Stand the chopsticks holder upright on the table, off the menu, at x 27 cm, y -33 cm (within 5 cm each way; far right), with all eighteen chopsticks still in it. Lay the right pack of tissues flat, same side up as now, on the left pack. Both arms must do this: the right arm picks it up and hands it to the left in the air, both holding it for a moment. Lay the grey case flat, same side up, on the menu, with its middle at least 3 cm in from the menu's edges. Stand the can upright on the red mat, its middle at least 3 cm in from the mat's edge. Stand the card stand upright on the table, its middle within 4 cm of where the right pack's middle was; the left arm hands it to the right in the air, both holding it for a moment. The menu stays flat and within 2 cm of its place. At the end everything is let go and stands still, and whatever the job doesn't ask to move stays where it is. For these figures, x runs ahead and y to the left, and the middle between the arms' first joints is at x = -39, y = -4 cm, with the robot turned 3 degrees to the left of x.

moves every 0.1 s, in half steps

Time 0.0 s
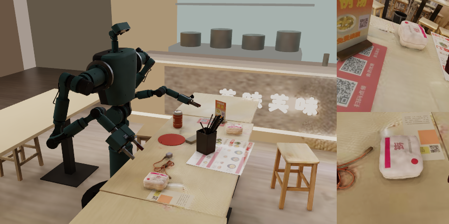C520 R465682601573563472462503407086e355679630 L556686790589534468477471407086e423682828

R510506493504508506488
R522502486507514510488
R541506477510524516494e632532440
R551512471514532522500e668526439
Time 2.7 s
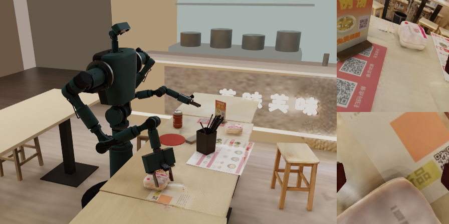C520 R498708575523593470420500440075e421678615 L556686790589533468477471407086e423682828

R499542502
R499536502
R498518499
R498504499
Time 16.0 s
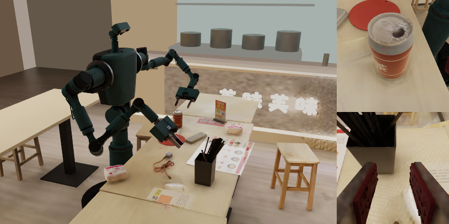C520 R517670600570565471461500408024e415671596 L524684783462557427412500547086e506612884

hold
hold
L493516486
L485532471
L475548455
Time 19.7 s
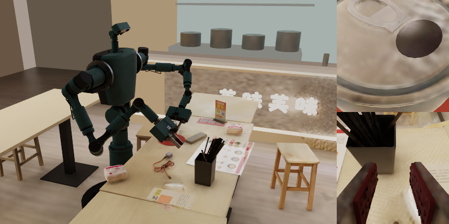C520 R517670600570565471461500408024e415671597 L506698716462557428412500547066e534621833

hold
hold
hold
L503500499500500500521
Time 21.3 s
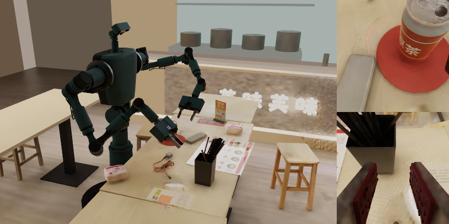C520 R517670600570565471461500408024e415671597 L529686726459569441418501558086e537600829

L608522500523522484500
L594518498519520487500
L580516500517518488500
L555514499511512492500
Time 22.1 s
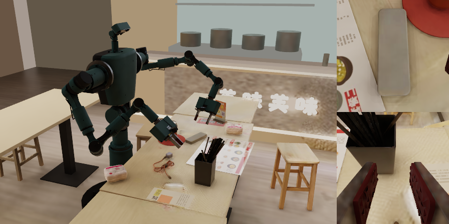C520 R517670600570565471461500408024e415671597 L552691726460582459429501570086e536601806

hold
L494516495
L489534490
L481558484
L476576480
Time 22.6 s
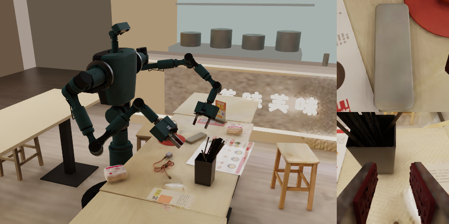C520 R517670600570565471461500408024e415671597 L549700723460582459429501570086e536606803

L475576482501498503500
L478566485
L484548488
L487534490
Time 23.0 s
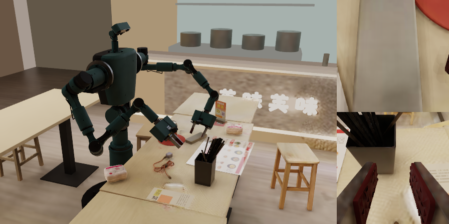C520 R517670600570565471461500408024e415671597 L545712720460582459428500570086e534615799

L491526491
L492524494
L497514496500500500460
L498504499500500500460
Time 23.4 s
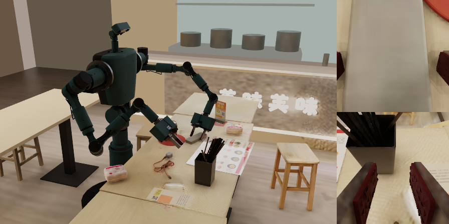C520 R517670600570565471461500408024e415671597 L544716719460582459428500570063e534618798

L500500500501500498460
L500500500500500500460
L500500500500500500460
L502500501500500500460
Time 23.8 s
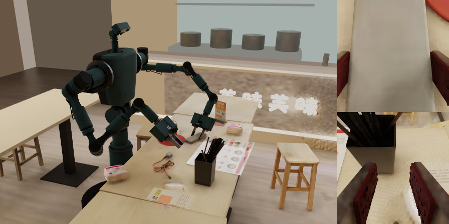C520 R517670600570565471461500408024e415671597 L544716719460582459428500570055e534617798

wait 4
L501478498
L501458498
L518446491500482500490
L534444483500466500490
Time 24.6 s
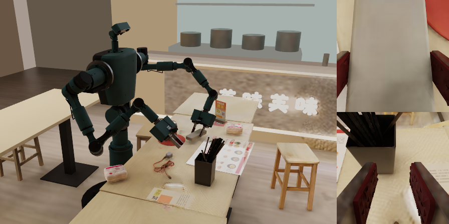C520 R517670600570565471461500408024e415671597 L546708718463582456423499563055e535611800

L551466475499454497490
L560490471499442497490
L563500470500438500490
L565500469500440500490
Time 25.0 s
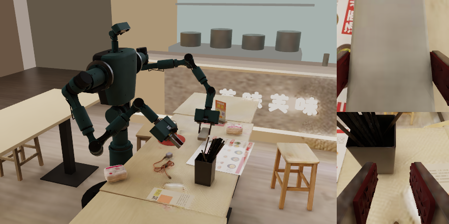C520 R517670600570565471461500408024e415671597 L559706712485582445403500525055e536605803

L563500470498440499490
L561500469498440499490
L561500469500440500490
L561500469501440498490
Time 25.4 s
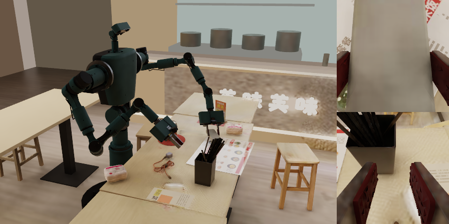C520 R517670600570565471461500408024e415671597 L573706706512582444402500479055e535602797

L550510473501450498490
L541520477500460500490
L521536488500478500490
L503546495
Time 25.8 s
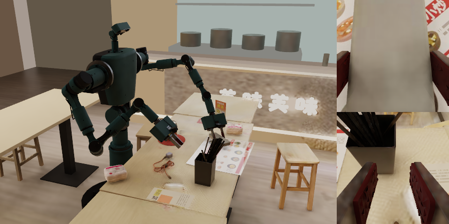C520 R517670600570565471461500408024e415671597 L579711702525582448410500457055e531604787

L496540500
L499526502
L500512500
L500504500
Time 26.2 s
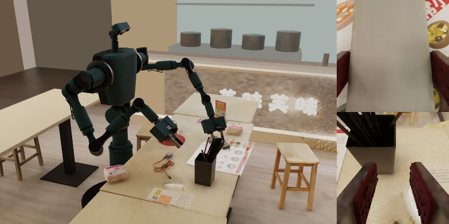C520 R517670600570565471461500408024e415671597 L580715702525582448410500456055e531608787

hold
hold
L500502500500500500522
L498500499500500500522
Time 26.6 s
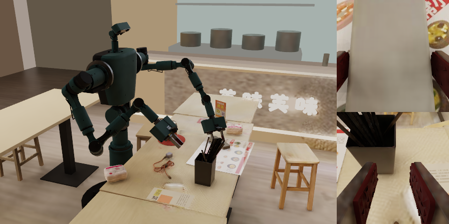C520 R517670600570565471461500408024e415671597 L579715702525582448410500456068e531608787

L499500502500500500516
hold
L500480500
L500458500
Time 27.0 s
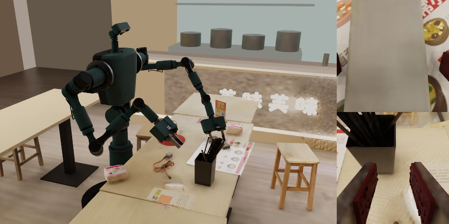C520 R517670600570565471461500408024e415671597 L579713702525582448410500457076e531605787

L504430506
L503414512502498501500
L513418548507496503474
L515430580513494506474
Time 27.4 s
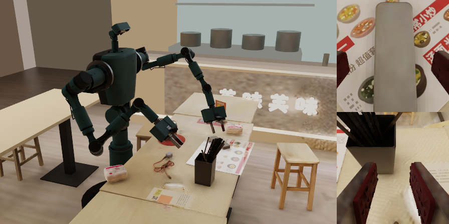C520 R517670600570565471461500408024e415671597 L579698709524584452411499455059e531589789

L520446602514492509487
L520454609514494509500
L519460615515492509500
L519458615515492509500
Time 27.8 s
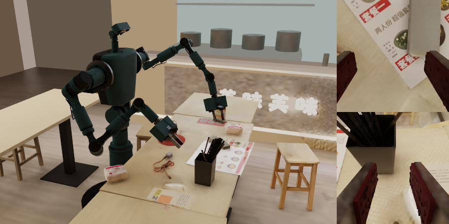C520 R517670600570565471461500408024e415671597 L583689732519591463413498450052e529574796

L519458615515492509500
L519460615515492509500
L518460612515494509500
L517460614515492509500
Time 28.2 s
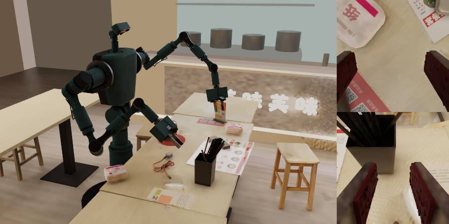C520 R517670600570565471461500408024e415671597 L586681757514596475416498446051e527565802

L517460614515492509500
L517462614517492510500
L517462614517492510500
L515462613515494509500
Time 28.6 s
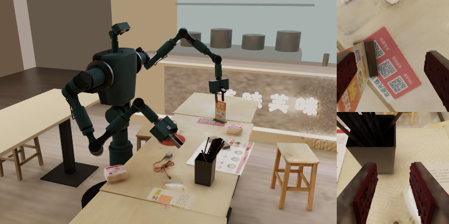C520 R517670600570565471461500408024e415671597 L590673781507599488419499441051e526561807

L514466602514494509500
L512470592512494508500
L509480566508496506500
L506486543505496504500
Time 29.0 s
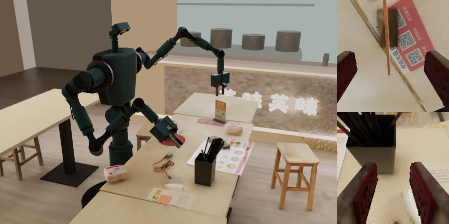C520 R517670600570565471461500408024e415671597 L592667798503600496422500438051e526560811

L502494519
L500500504
hold
hold
hold
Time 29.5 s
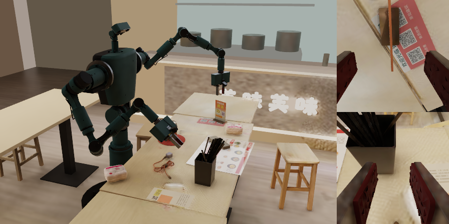C520 R517670600570565471461500408024e415671597 L593667799502600496422499437051e527561811

L497520501500498500479
L496540505500494500479
L496560505502494501491
L497570501
